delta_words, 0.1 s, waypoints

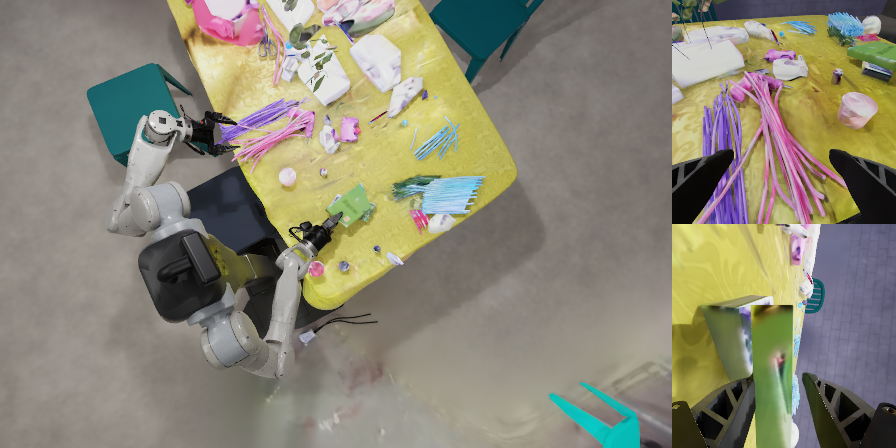R 29 1365 173, 66 25 71, 10 -97 24, 34. L -350 1298 458, 80 59 9, 13 -3 -99, 82. Camera 1429, 1 99 11, 100 -1 0

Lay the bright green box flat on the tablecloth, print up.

R left 2 near 1 tipaway 2 ccw 1 tipright 2 close 21
